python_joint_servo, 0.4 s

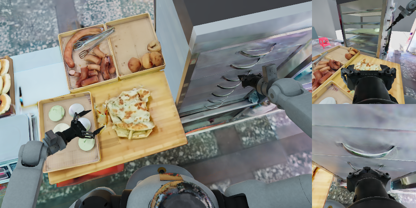R joints -88 -50 24 109 126 -12 -7, 535 -346 296, 59 19 -79, 31 -95 0, 0. L joints 143 -35 -88 -116 -55 3 49, 349 315 247, 60 -69 -40, -75 -66 1, 101. Camera 91 46 1241, 31 0 -95, -1 -100 0
right.servo_j([-1.538, -0.881, 0.426, 1.907, 2.191, -0.217, -0.126])
right.gripper.move(0.000)
left.servo_j([2.493, -0.605, -1.535, -2.028, -0.956, 0.059, 0.849])
left.gripper.move(0.101)

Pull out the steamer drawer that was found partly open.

right.servo_j([-1.496, -0.832, 0.384, 1.958, 2.144, -0.204, -0.102])
left.servo_j([2.430, -0.468, -1.514, -2.061, -1.031, 0.115, 0.771])
left.gripper.move(0.102)
